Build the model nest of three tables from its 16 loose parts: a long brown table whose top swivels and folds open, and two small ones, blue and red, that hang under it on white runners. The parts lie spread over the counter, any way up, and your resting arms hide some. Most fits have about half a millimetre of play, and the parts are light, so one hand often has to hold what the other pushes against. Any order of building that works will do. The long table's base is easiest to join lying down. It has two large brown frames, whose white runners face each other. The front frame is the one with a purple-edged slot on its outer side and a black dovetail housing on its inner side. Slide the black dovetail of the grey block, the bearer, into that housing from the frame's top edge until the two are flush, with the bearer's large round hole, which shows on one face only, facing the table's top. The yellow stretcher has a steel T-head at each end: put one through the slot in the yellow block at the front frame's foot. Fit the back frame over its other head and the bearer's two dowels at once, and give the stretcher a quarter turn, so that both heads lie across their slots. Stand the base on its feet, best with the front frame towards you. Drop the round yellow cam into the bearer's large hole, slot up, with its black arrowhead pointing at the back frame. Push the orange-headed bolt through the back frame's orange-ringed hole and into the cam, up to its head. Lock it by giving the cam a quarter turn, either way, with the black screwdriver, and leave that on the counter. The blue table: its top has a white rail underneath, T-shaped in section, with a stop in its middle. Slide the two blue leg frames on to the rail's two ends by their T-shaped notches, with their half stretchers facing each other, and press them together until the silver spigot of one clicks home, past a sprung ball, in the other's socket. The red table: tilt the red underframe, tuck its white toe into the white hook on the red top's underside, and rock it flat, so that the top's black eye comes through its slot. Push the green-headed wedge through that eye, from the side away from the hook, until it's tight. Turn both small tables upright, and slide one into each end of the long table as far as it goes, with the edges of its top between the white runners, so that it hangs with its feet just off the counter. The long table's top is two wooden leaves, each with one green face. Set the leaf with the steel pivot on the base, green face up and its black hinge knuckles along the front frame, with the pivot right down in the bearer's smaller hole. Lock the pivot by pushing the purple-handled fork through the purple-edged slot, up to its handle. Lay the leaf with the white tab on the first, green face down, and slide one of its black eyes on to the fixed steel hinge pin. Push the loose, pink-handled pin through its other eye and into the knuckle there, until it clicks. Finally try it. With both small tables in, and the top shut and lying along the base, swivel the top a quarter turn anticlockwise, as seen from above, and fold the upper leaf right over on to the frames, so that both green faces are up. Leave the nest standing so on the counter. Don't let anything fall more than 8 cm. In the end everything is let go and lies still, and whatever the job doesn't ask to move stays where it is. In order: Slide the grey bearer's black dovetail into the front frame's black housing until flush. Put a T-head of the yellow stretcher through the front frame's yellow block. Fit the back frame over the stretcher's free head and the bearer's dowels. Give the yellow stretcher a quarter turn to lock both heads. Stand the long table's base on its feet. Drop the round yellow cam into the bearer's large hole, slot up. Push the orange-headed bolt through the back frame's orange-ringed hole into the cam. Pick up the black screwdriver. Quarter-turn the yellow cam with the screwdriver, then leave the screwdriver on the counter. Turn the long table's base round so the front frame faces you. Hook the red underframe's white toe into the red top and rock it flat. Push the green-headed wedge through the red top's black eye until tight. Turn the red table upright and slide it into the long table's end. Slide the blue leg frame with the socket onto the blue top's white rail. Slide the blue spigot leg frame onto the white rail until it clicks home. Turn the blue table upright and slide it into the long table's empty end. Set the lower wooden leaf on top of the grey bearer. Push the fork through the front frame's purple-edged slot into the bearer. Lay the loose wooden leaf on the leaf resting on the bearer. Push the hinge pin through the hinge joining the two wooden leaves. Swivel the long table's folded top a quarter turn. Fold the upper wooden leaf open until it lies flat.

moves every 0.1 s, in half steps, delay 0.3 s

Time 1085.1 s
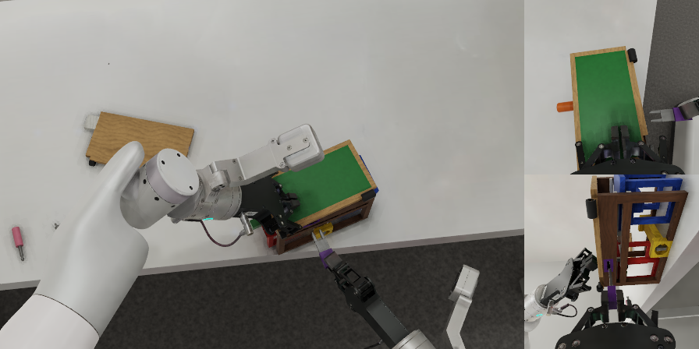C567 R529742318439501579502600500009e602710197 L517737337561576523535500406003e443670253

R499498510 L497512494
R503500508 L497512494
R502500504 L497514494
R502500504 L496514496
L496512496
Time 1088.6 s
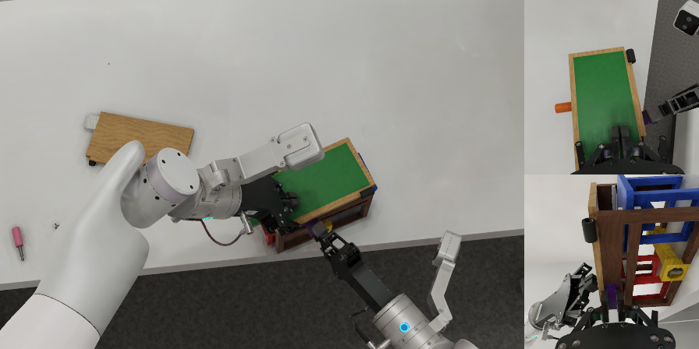C567 R525741329437500578500600500010e599711209 L517737338561576523535500406003e443670254

hold
hold
R504500494 L496490498
R511500487 L492476495
R527500468 L484460497
R540502453 L480450498
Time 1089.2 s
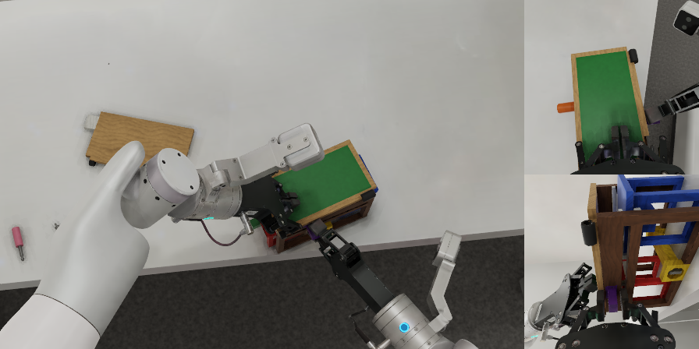C567 R525741329437500578500600500019e599711208 L517737337561576523535500406003e443670253

R545500468505492486500 L461450509506486498514
R541494487510484475500 L444454520508472499514
R530490502508490481500 L459474513506480498510
R530488504510490481500 L467486509506478497500
R534486501514482475500 L461488513508468495500
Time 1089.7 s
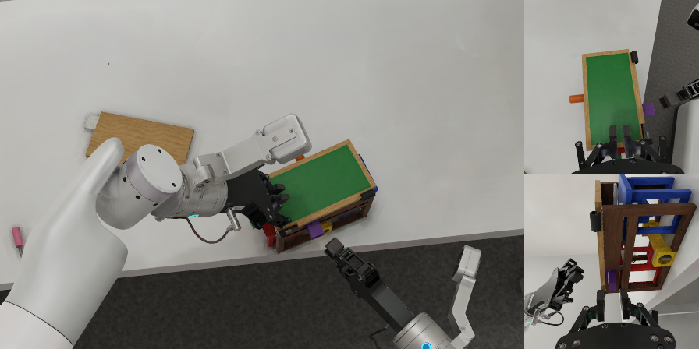C567 R531741321434502575505600502019e606709203 L511728338559575529542502409011e436668250

R544484506516480471500 L451492514510466495500
R544482506518480473500 L455496512511466493500
R542480503518478473500 L455504512511466491500
R542482503518478473500 L455508510511466491500
R542480505520476476500 L455514510511466489500
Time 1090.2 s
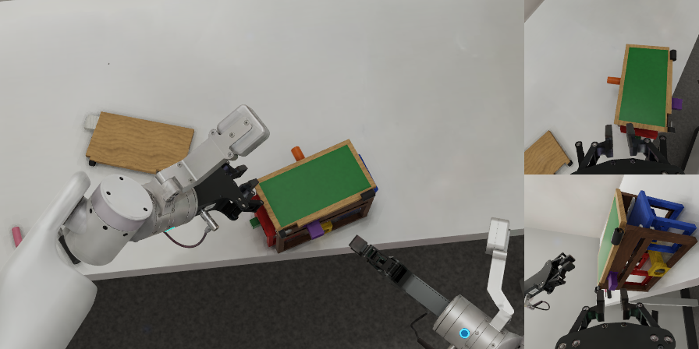C567 R539738322425509565525596515019e619705208 L500724342551570550564508424017e429672240

R542484503520476478500 L457516511513468487500
R544484506522476478500 L453528510513468487500
R542486505522476478500 L453534510513468487500
R542484507522478480500 L455548510513470487500
R542484505521478484500 L459558511513474487500
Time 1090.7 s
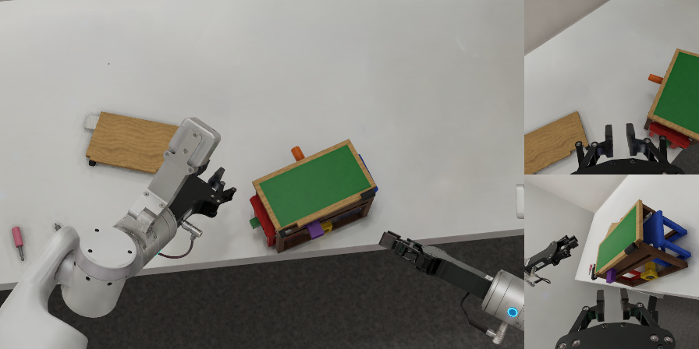C567 R549733322415516550538584538019e630697215 L489726346538558572585508448017e427681229

R530490504513486489500 L471546506507482491500
R525492508511488491500 L478548504505486492500
R524492502515484491500 L477554510509486493500
R530488506517484489500 L473572506507486493500
R520492506509492493500 L486546503502492496500
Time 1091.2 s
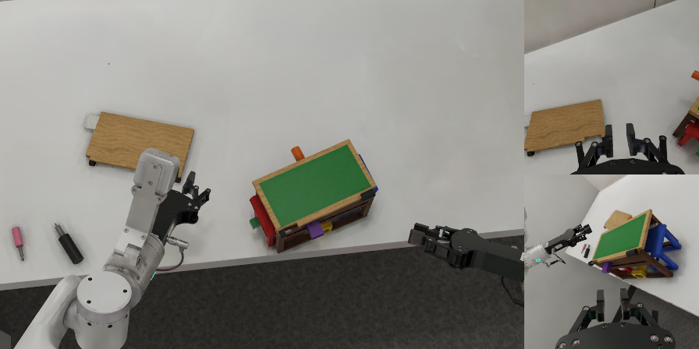C567 R557730322409521537540571558019e637690223 L479737349526546585595504469017e430689222

R517492507508492495500 L492544501500496498500
R518494501510488495500 L494544505
R520492506510490495500 L494550502500498498500
R516494503508492495500 L496538502
R514496503508494497500 L498532500
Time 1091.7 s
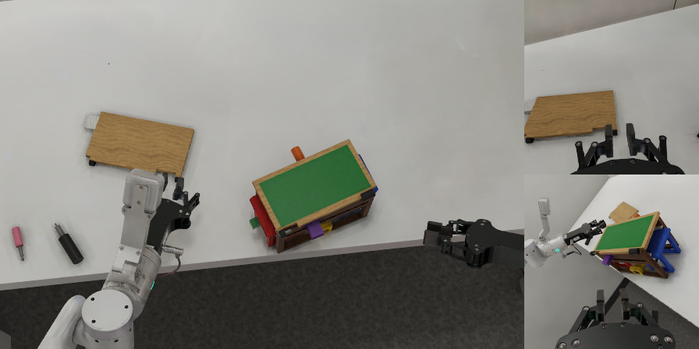C567 R561728322407523528536562569019e638686227 L474749350521541589597501477017e436694222

R512496503506496497500 L498524500
R514498501506492497500 L500512502
R516496501508490497500 Le510506499
R516494505510492497500 L504496502e508506497
R514492503510490497500
